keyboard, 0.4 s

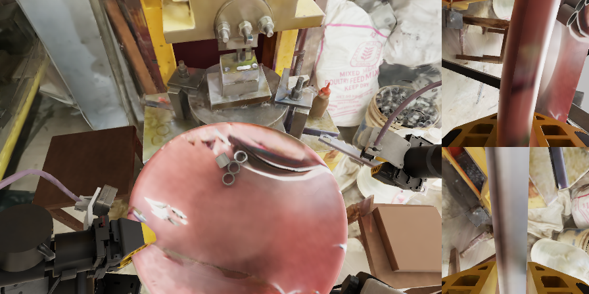R 320 486 280, -20 86 47, 46 -34 82, 21. L -144 440 115, 80 53 28, 50 -85 19, 15. Camera 1351, -3 82 57, 100 4 0

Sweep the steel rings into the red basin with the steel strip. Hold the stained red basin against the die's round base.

R> d44 f31 s8 k4 e4 j1 x21 L> a34 r21 w5 k1 q6 x15
